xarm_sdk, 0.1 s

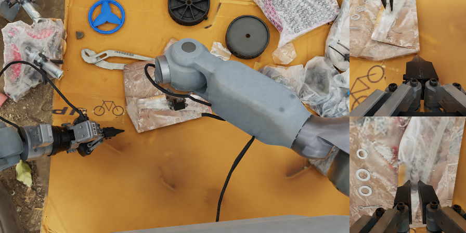R 363 18 26, -2 14 -99, -99 -14 0, 9. L 296 142 43, 11 -81 -57, -99 -14 0, 0. Camera 120 28 1193, 17 -2 -99, -10 -99 0
right.set_servo_cartesian([363.4, 17.9, 26.3, 180.0, 8.1, -81.7])
right.set_gripper_position(79)
left.set_servo_cartesian([296.4, 141.9, 43.2, 179.8, -54.9, -81.8])
left.set_gripper_position(0)

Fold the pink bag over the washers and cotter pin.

right.set_servo_cartesian([348.8, 16.6, 26.6, 180.0, 8.1, -82.2])
right.set_gripper_position(0)
left.set_servo_cartesian([296.7, 141.7, 43.3, 179.8, -54.9, -81.8])
